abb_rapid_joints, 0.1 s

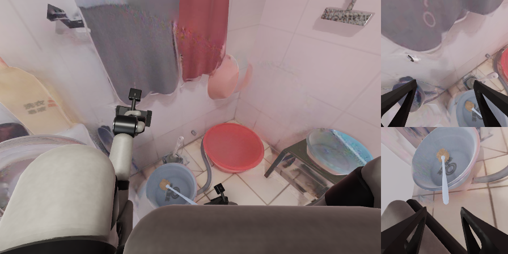R joints 12 -8 21 -41 -34 -11 -46, 352 -46 274, 37 65 -66, 52 -73 -43, 54. L joints 9 15 7 -129 -4 60 -6, 584 297 696, 83 17 -54, 4 -97 -24, 89. Torso joints 419. Base. Camera 64 58 1151, 70 0 -72, 1 -100 1
T_ROB_R: MoveAbsJ [12.0,-7.6,20.5,-40.9,-33.7,-11.0,-45.5], vmax, fine, tool0;
T_ROB_R: g_MoveTo 54.4;
T_ROB_L: MoveAbsJ [9.0,15.3,6.7,-128.9,-4.2,59.9,-5.7], vmax, fine, tool0;
T_ROB_L: g_MoveTo 88.8;
Set_torso [419.1];
Set_base [0.0,0.0,0.0];

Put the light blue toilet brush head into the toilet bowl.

T_ROB_R: MoveAbsJ [12.0,-7.8,20.3,-40.9,-33.7,-11.0,-45.7], vmax, fine, tool0;
T_ROB_R: g_MoveTo 55.8;
T_ROB_L: MoveAbsJ [8.7,15.4,6.9,-129.8,-4.0,60.7,-5.8], vmax, fine, tool0;
Set_torso [414.5];
